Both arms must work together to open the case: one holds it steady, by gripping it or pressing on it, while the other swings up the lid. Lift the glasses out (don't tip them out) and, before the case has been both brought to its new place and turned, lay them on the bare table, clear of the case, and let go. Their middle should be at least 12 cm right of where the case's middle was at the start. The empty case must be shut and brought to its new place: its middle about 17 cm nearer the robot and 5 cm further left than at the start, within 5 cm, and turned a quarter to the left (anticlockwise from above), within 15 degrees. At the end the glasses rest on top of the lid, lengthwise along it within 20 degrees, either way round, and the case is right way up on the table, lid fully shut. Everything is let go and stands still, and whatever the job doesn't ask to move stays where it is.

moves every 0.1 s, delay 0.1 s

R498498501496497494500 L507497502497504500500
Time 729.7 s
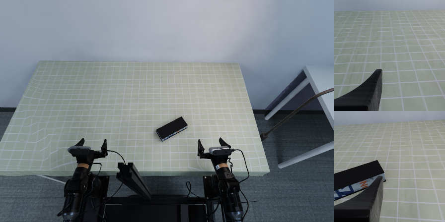C560 R553700329483531594598510514100 L416706331500534594600503499100

R496496502492495487500 L514493504494508501500
R495492504490492483500 L519489507493512502495
R495490505490490480500 L522485509494513501495
R495491507490489480500 L524485510494513501495
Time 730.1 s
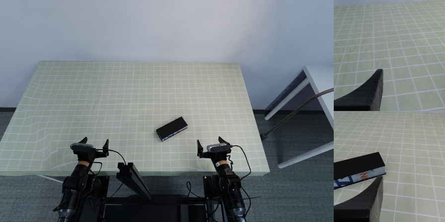C560 R551700329482541589598501520100 L420706331507542591599505490096

R494493508490488480500 L524485512494513500500
R494493510490487481500 L525485513494513501500
R494494512490487481500 L526486514495512501500
R494495513490485482500 L527488515495513501495
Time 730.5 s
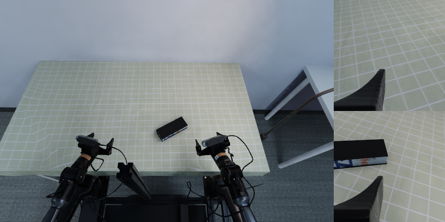C560 R549698332480556580593485533100 L428704333519551584597506475093

R494496514490484483500 L528489515495513501495
R493497515490483485500 L530491515495513501495
R491497517490482487500 L531492515495513501500
R490499518490482488500 L533495515495512501500
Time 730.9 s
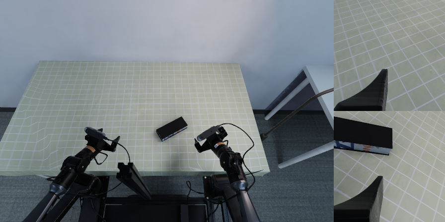C560 R546698336479570569581473552100 L437703337529559576592506460087

R491501518490482488500 L534496515495512502500
R492503519490482489500 L536498515495512502495
R491504519490481490500 L536500515495512502495
R490507520491480491500 L538503514495512502495
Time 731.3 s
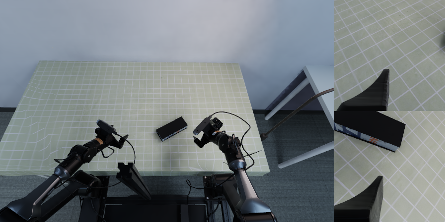C560 R543699342476580555565471570100 L448704340537566565584505446083

R491508520491479492500 L540505512495513502500
R491510521491479493500 L541508511495512503500
R491511521491479494500 L542509509495512503500
R491514521491479495500 L542512507496512503495
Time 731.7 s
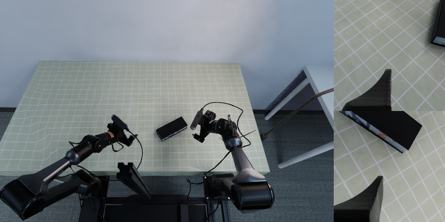C560 R541703348474588541547475585100 L458707342542572555576504435080

R491515520492478496500 L542514506496512503495
R492518520492477497500 L542516504496512503500
R492520519492477498500 L541517502496511503500
R492520518492479500500 L538516500497510502500
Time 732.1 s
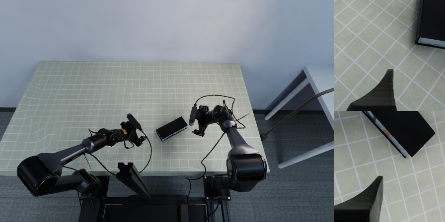C560 R538709355471592525523481595100 L471714342545579542566503425076

R493518515493482501500 L533515500498508502500
R495515512495485502500 L528512500499507501500
R497508507497490502500 L519506501499504500500
R497507505498492502500 L516504501500503500494
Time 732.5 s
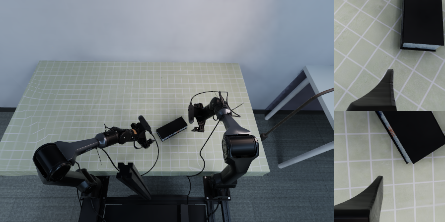C560 R536716360467594510501490599100 L481721341545583533556502417076

R497506505498492502500 L516504501500503500494
R498507506497493502500 L515505500
R498506505497494502500 L513504501500502500500
R498505504498495502500 L513503502
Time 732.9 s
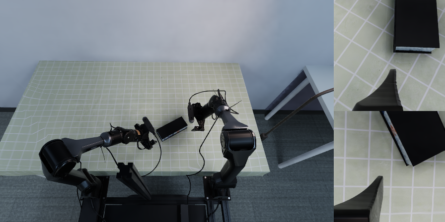C560 R536719361466594506493492599100 L484723340545584531553502415070

R498504503498495501500 L513502502500502499500
R498504504498495501500 L512502502
R498504504498495502500 L512502501500502500500
R499502502498496502500 L510500502
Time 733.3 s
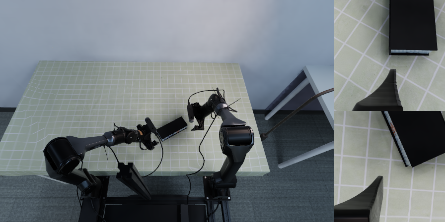C560 R535721363465594502488494599100 L487725339545585528551501414070

R499500500499497501500 L507499502
L505498502
L505498501
L505498501
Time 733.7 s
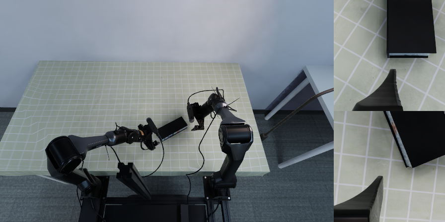C560 R535722363464593500486494599100 L488726339545585528550502414070

L504499501
L503499501
L502499501
hold
